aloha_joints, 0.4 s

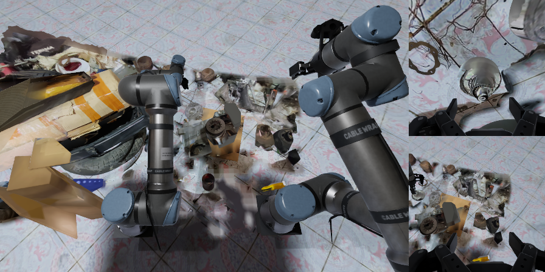R joints -71 -54 -111 -78 82 15, 376 -350 673, 46 2 -89, 3 -100 0, 88. L joints -91 -153 -64 -62 111 67, 755 247 122, -13 35 -93, -94 -34 0, 87. Camera -175 -6 1206, 51 1 -86, -1 -100 -2
[-1.587, -2.662, -1.111, -1.084, 1.929, 1.173, 1.00, -1.241, -0.947, -1.940, -1.366, 1.437, 0.262, 1.00]

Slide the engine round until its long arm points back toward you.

[-1.597, -2.585, -1.247, -1.023, 1.899, 0.911, 1.00, -1.241, -0.947, -1.940, -1.366, 1.437, 0.262, 1.00]
